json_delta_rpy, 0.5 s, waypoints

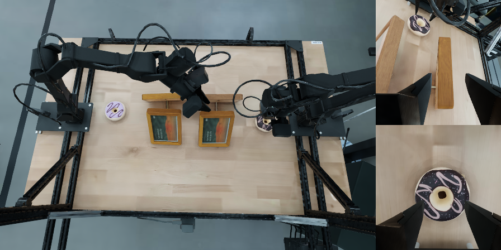R -6 -308 65, 0 15 -99, 100 0 0, 45. L -11 -58 186, -32 -74 -59, -86 -3 51, 37. Camera -299 -6 884, 30 1 -95, 2 -100 -1

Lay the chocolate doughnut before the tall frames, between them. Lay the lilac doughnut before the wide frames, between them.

{"right": {"rotation": {"roll": -0.1, "pitch": 0.0, "yaw": 0.0}, "grip": 0.57}, "left": {"position": {"x": 1.7, "y": 2.0, "z": 9.8}, "rotation": {"roll": -0.1, "pitch": -0.2, "yaw": -0.1}}}
